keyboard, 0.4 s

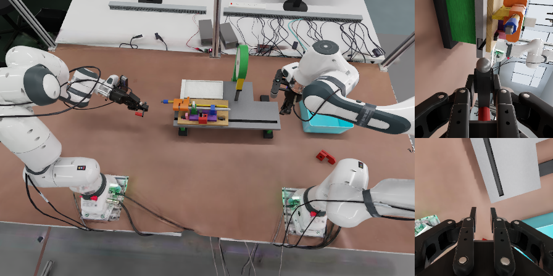R 341 783 484, 0 100 1, 34 -1 94, 22. L -326 932 587, 90 30 -32, 32 -95 0, 24. Camera 1113, 1 91 41, 100 -1 0

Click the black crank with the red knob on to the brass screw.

R> x1 L> d28 r8 w10 k2 q1 l10 x24
